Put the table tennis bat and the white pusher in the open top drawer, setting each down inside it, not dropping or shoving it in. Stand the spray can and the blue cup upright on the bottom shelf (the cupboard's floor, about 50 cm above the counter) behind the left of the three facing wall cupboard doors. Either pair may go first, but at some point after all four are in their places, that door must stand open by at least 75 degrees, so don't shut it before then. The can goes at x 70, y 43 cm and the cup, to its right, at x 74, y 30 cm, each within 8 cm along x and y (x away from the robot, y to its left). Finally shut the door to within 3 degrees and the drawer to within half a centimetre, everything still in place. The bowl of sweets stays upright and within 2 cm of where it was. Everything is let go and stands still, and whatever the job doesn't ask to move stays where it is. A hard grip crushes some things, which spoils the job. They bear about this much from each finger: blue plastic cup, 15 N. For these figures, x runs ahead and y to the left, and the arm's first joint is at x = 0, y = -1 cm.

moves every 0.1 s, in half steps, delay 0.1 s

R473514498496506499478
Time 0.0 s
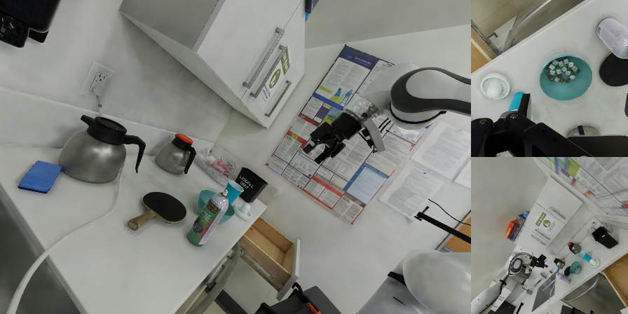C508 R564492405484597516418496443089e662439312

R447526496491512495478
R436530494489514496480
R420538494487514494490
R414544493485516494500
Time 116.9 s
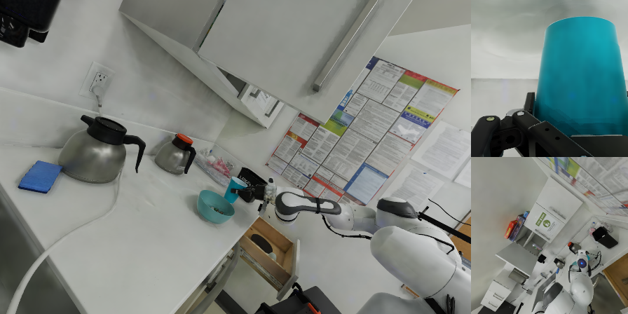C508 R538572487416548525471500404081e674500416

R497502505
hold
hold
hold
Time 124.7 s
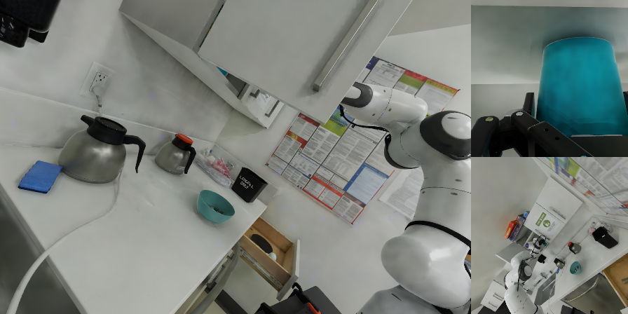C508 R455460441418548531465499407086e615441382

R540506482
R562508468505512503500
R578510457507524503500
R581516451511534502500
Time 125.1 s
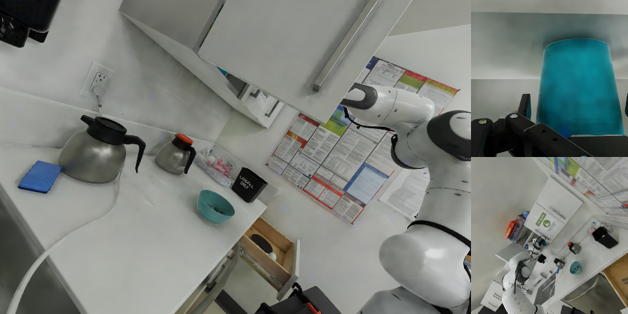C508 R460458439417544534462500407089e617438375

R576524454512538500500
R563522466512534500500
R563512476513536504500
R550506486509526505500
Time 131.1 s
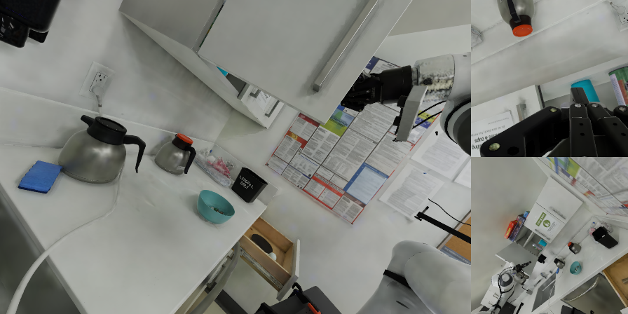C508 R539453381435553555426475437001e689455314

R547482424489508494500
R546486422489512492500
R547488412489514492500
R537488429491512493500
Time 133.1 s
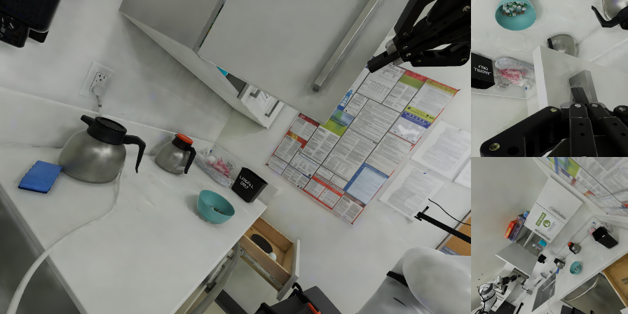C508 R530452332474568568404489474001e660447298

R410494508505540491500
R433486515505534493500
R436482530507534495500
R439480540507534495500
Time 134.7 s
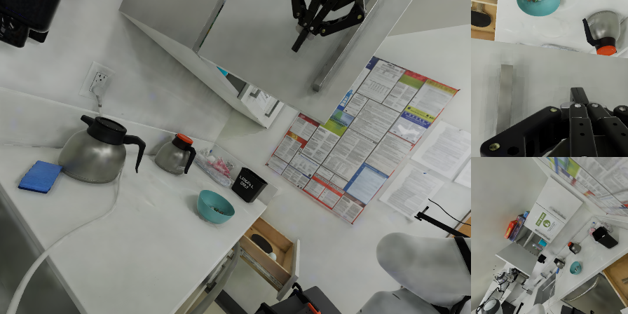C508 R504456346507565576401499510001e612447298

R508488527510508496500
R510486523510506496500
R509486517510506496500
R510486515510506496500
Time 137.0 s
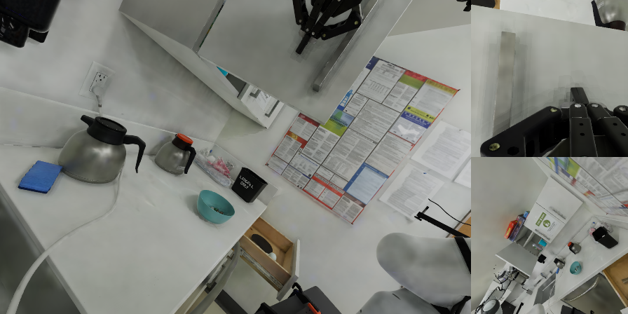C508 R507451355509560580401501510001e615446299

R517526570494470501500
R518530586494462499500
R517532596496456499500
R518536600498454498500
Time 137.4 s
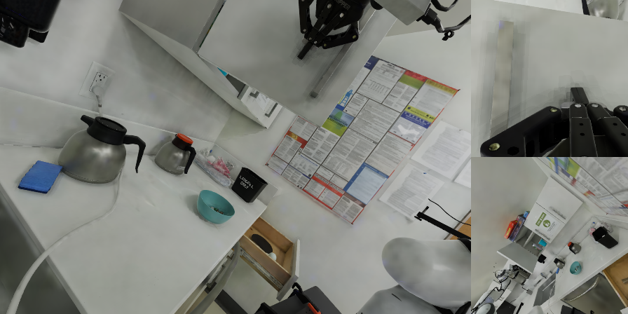C508 R509450364499560580400500498001e625442301

R512540577498462498500
R510540575500462498500
R506538576500460498500
R503532560500466500500
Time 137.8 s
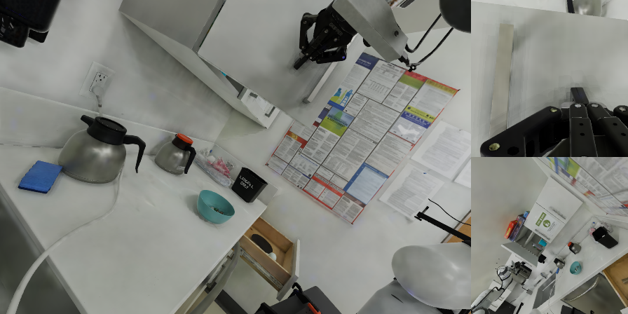C508 R511450377484560578402501479001e636438305

R494536568498464500500
R483540570494462501500
R479540558494466501500
R474540565492462501500
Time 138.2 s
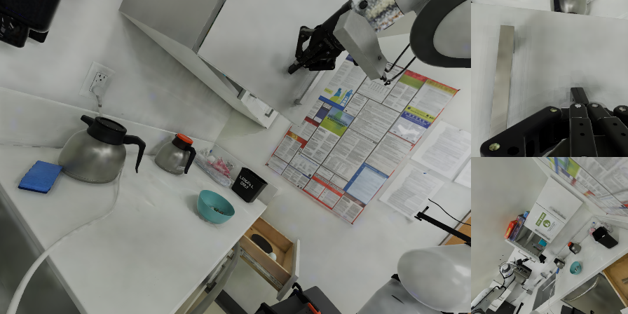C508 R511450388472560575407502464001e642437308

R466540568492458501500
R469538549492464501500
R464540552492462501500
R454538554492458501500
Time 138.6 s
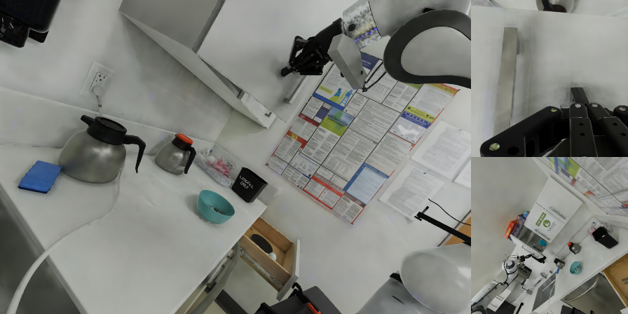C508 R508450400461560570414503449001e643434315

R459538537492464503500
R448532541490462504500
R437526540490460504500
R442524527490466504500
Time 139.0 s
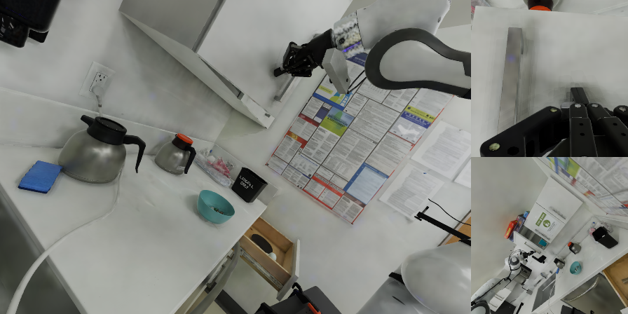C508 R503450409450560563423504436001e643432322

R433524535490462504500
R421524541492458503500
R432526531492466503500
R424526534492466503500
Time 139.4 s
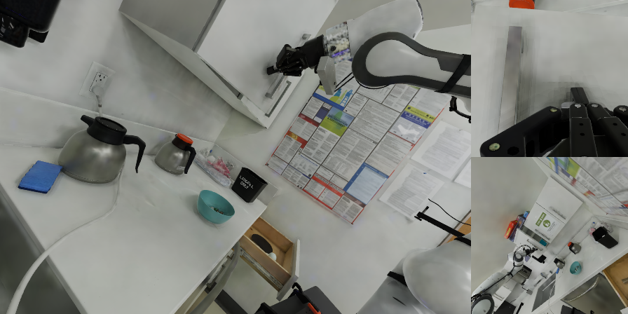C508 R497450418439560552437503423001e640429332

R423526528492466503500
R430524519492470503500
R432524517494474503500
R435524512494476503500
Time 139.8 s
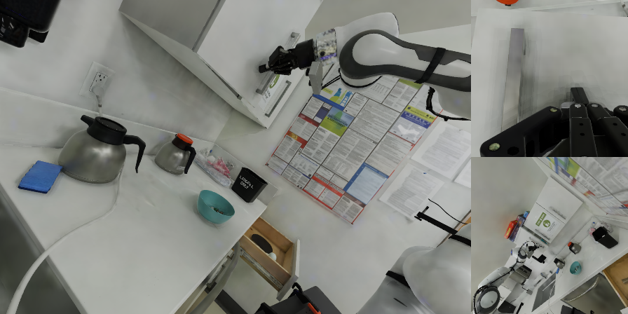C508 R491450423434561544447503416001e636429340

R438524508494478503500
R450524502494484503500
R453526499494488501500
R457526497492488501500
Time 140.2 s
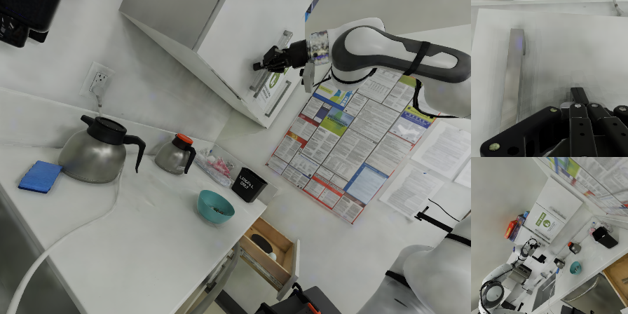C508 R486450426431561538454504411001e632429344

R459528496492488499500
R463528496490488500500
R465528493490490500500
R467530493492492499500
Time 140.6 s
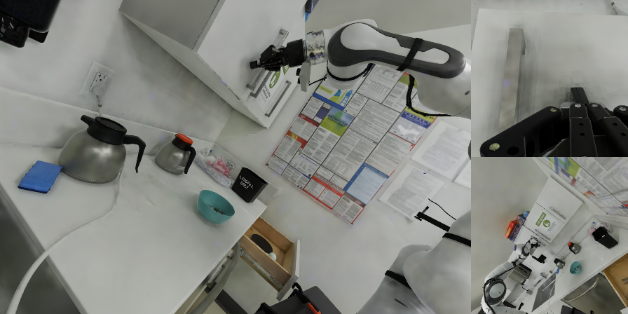C508 R483450428429561535459504409001e629429347

R468532493492494501500
R472532490492496501500
R476532488492496501500
R480530487492498501500
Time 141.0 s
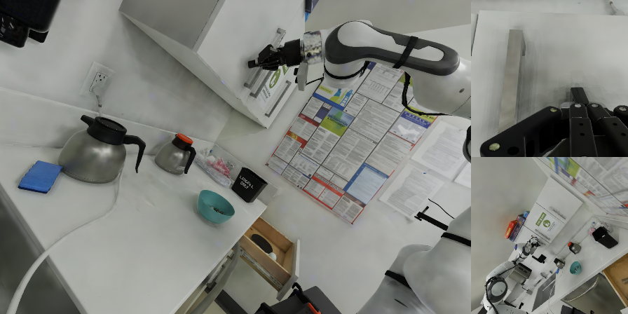C508 R481450429428561534460504409001e627429348

R482530487492498501500
R482530487492498501500
R482530487492498501500
R484526488494498501500
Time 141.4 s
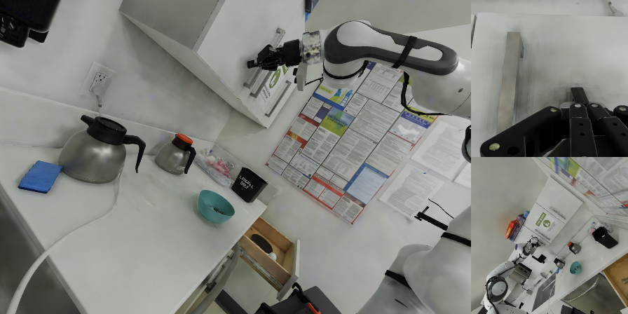C508 R480452428428561533460502408001e627429348

R489520492
R495510497
R495508497
R495508497
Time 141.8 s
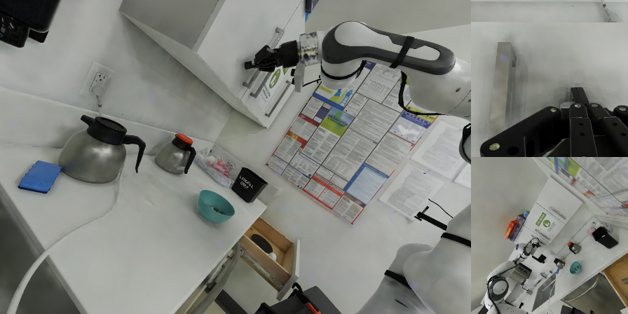C508 R479453427428562531461501408001e627429349

R524518496502504502500
R552528496504510501500
R576534496506514501500
R599542499510518500500
R614546502512520500500
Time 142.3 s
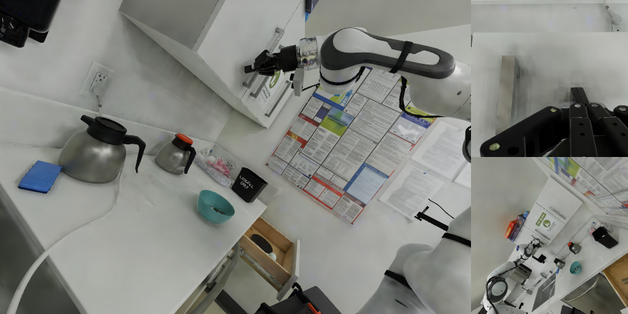C508 R482456428428561534459501409001e629429348

R620552505514522500500
R601544500512518498500
R598548503512518498500
R594550507512518498500
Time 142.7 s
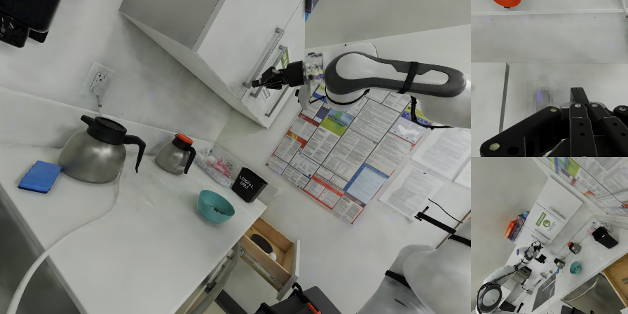C508 R494462430431559542452505413001e636429342

R599558515514520500500
R585548513512516498500
R585550513512516498500
R587550513512516500500
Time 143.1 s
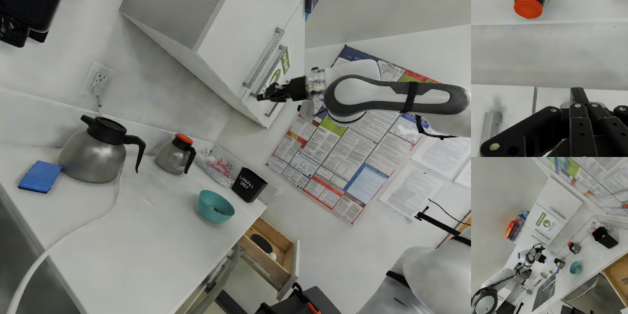C508 R504470434434557549446509416001e640429338

R592556518514516500500
R579548512512514500500
R580550510510512498500
R583550511510512500500
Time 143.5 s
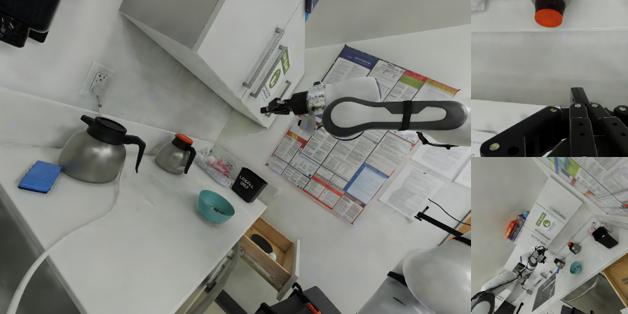C508 R515478438437555556441513420001e642429334

R589554514510512500500
R577546510510510500500
R577548510510508498500
R577548514510506498500
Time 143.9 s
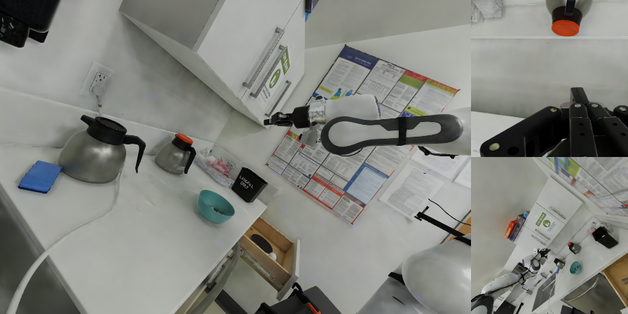C508 R523484442439553559438515423001e643430332

R586552519510504498500
R573542515510502498500
R571548513508500499500
R567554512506498499500
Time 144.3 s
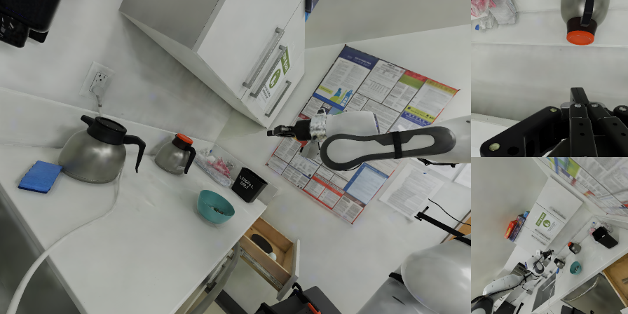C508 R533491446441551562436517425001e643430332

R569564511504498501500
R551554504
R551556504
R555554503502494502500
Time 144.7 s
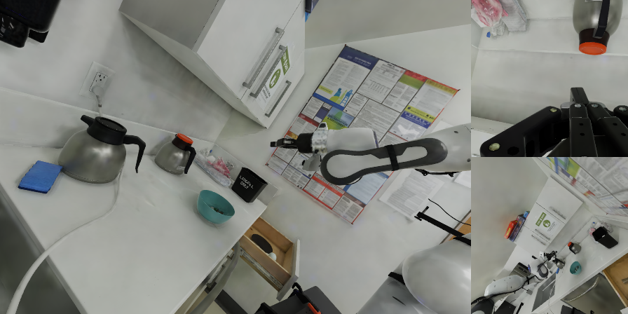C508 R542498450441550564435517426001e645429336

R555550501502494502500
R561554503501494504500
R563556500497494505500
R550544496497496505500
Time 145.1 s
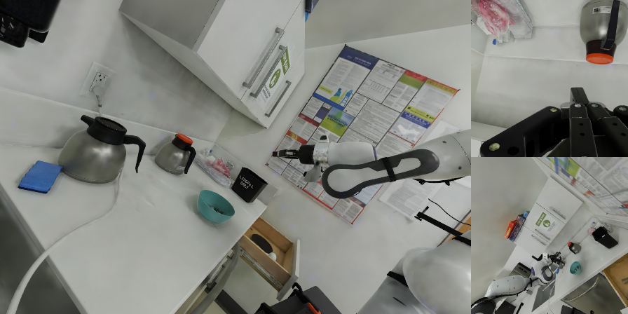C508 R551506454440549564435517426001e647429341

R554546496493496507500
R554546494491496507500
R543538491493496507500
R550538494493498507500
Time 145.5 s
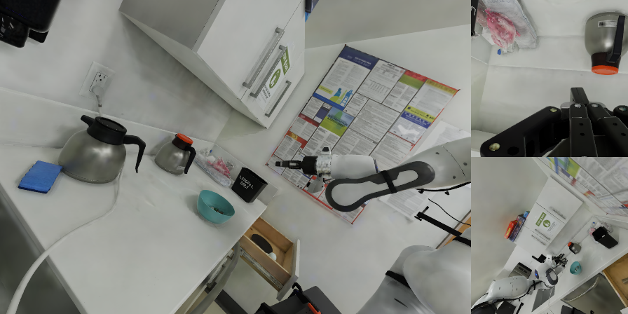C508 R562514457440550562435514425001e651430347

R554538494491496507500
R541532491493496505500e544512521
R550530496491498506500e560516519
R553526500490496504500
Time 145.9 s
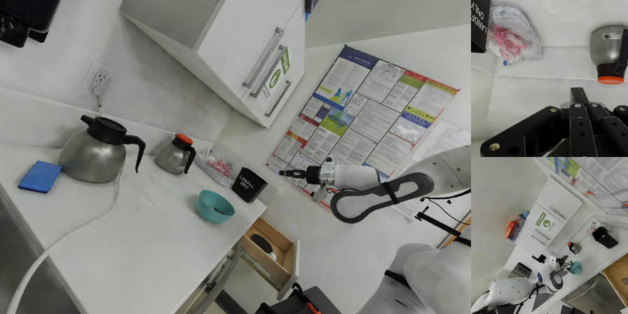C508 R571519459440551561434512425001e655431351

R541516493492494503500
R550520498490496504500
R553526500488498504500
R546526499488498504500
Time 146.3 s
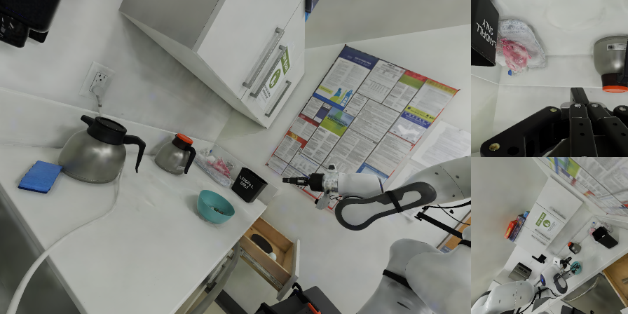C508 R581525461439554559435509425001e664434355

R551532500490496504500
R553534500490496504500
R559540501492494503500
R563542502493496505500
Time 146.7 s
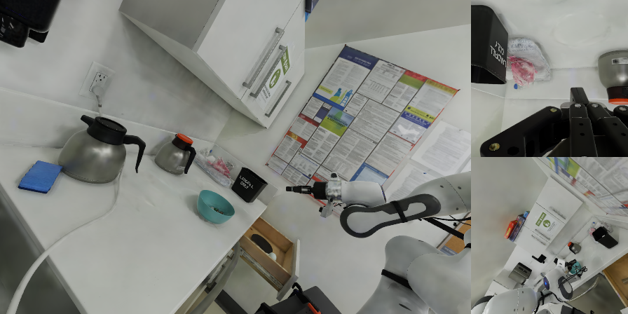C508 R590531462440557557435507425001e673439356

R563542504495496507500
R561542504495494509500e662634473
R539526502497494509500e637622472
R536522500498494511500
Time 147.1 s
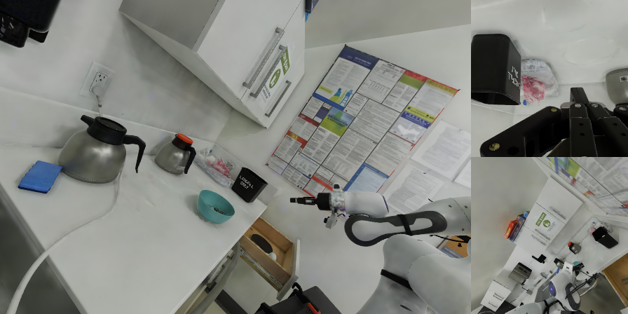C508 R604542464442561555434504425001e690450355

R541522502498496511500
R557526505497498509500
R549514504501500508500
R551514504502500510500e572612440
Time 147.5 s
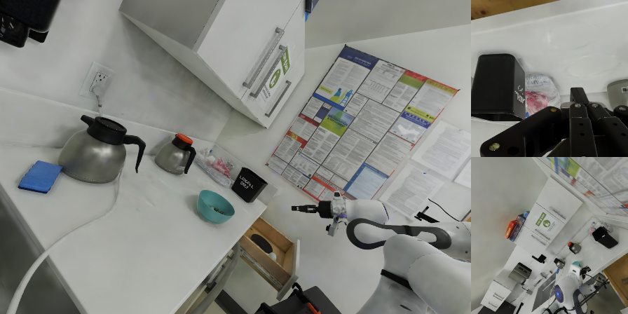C508 R610548465441562552434501425001e703463352

R556520505501500508500
R564530510
R552520510501500506500
R554520510501500506500
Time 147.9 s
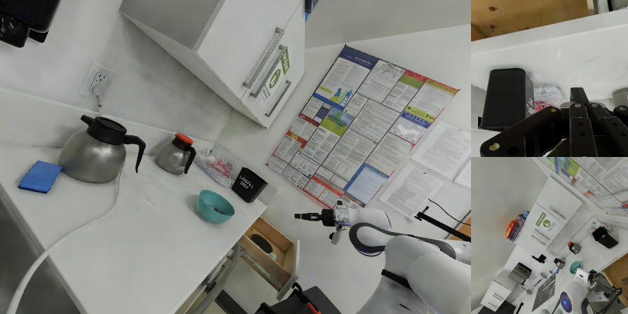C508 R620555466441563551434499425001e710474346

R556522511501502504500
R567530514500502502500
R554520512
R556522511500502500500
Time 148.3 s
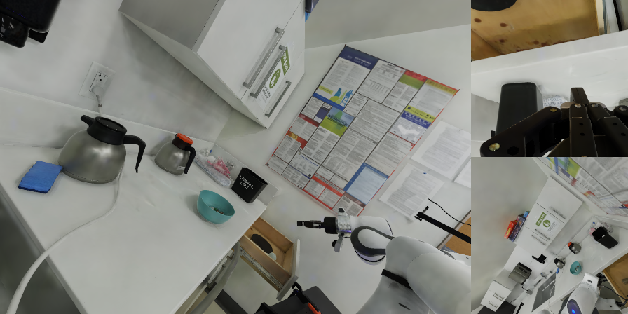C508 R629562467442565550433498426001e713482342

R561524513
R571532515500500498500e515558467
R557522513
R557526515500500500500
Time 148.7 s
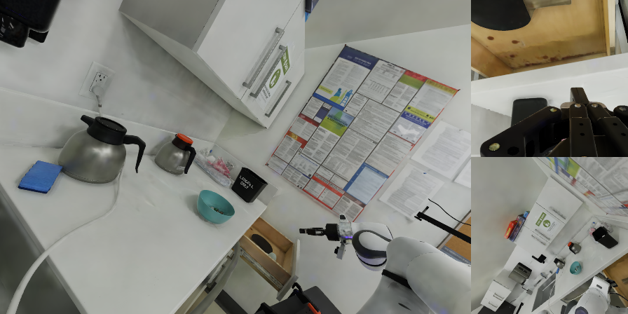C508 R638569469444567549433498426001e715487340

R557530517500500500500
R566538520500500498500
R554526520
R554530522502500500500
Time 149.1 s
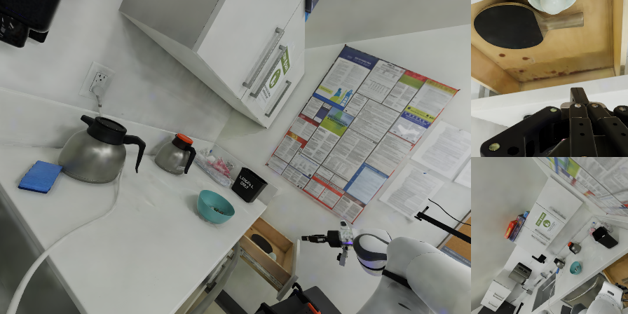C508 R647576470446570547433498426001e716491339

R556534524502500498500
R565542526499500496500
R550532524
R551534526
